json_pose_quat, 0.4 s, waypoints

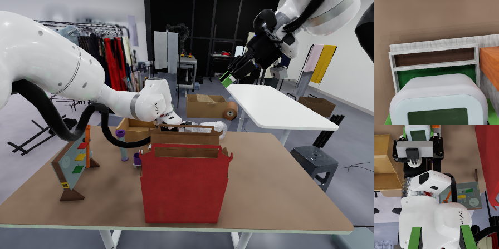R 514 -119 405, 2 64 -77, -100 3 0, 40. L 573 70 42, 0 -14 -99, -100 0 0, 74. Camera -19 17 532, 87 -3 -49, -1 -100 6
{"right": {"position": [0.514, -0.119, 0.405], "rotation": [0.244, -0.654, 0.677, 0.235], "gripper": 0.040}, "left": {"position": [0.573, 0.070, 0.042], "rotation": [0.049, 0.707, -0.704, 0.049], "gripper": 0.074}}

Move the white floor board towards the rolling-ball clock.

{"right": {"rotation": [0.244, -0.653, 0.677, 0.236]}, "left": {"position": [0.574, 0.069, 0.037], "rotation": [0.048, 0.705, -0.706, 0.049], "gripper": 0.087}}
